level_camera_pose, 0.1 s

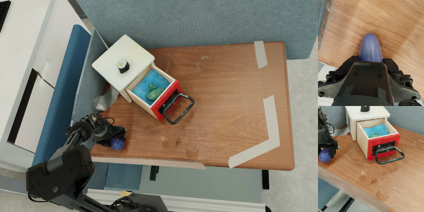R -326 742 266, 0 100 -1, 94 0 34, 38. Camera 765, -23 87 43, 97 25 0
R419685317500600499594500534038

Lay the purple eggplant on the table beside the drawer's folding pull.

R419681316500600499594501533024
